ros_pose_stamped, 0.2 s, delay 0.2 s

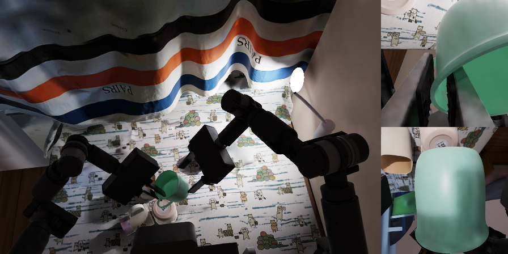R 335 -55 243, -29 64 -71, -96 -24 18, 86. L 294 37 229, -30 -65 -70, 49 -73 47, 9. Camera -46 -44 1233, 49 -3 -87, -11 -99 -2
right_pose: {position: {x: 0.3347, y: -0.0548, z: 0.2428}, orientation: {x: -0.709, y: 0.596, z: 0.341, w: 0.162}}
right_gripper: {position: 0.0860}
left_pose: {position: {x: 0.2945, y: 0.0365, z: 0.2291}, orientation: {x: 0.901, y: 0.193, z: -0.235, w: 0.309}}
left_gripper: {position: 0.0092}

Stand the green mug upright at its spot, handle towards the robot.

right_pose: {position: {x: 0.3366, y: -0.0595, z: 0.2599}, orientation: {x: -0.710, y: 0.595, z: 0.339, w: 0.162}}
left_pose: {position: {x: 0.2926, y: 0.0411, z: 0.2347}, orientation: {x: 0.899, y: 0.197, z: -0.236, w: 0.310}}
left_gripper: {position: 0.0000}
